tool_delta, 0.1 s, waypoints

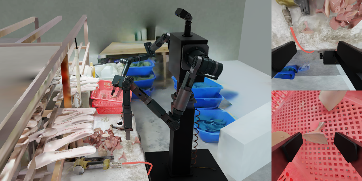R -164 799 2090, -38 84 -39, -65 6 76, 63. L -45 748 1362, 1 100 0, -9 1 100, 80. Camera 882, 0 34 94, 100 0 0

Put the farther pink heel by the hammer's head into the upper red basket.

R502501486500501500501 L500500500
